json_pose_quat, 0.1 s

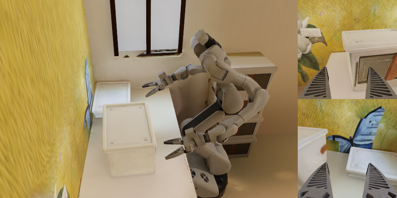R 380 -176 254, 91 9 -40, 12 -99 6, 119. L 308 461 234, 93 -7 -37, -9 -100 -4, 119. Camera 524 1571 1377, -8 -82 -56, -99 10 0
{"right": {"position": [0.380, -0.176, 0.254], "rotation": [0.008, -0.833, -0.066, -0.549], "gripper": 0.119}, "left": {"position": [0.308, 0.461, 0.234], "rotation": [0.008, 0.826, -0.046, 0.562], "gripper": 0.119}}

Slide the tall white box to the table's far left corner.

{"right": {"position": [0.389, -0.165, 0.246], "rotation": [0.004, -0.832, -0.081, -0.549]}, "left": {"position": [0.319, 0.484, 0.227], "rotation": [0.006, 0.824, -0.055, 0.564], "gripper": 0.118}}
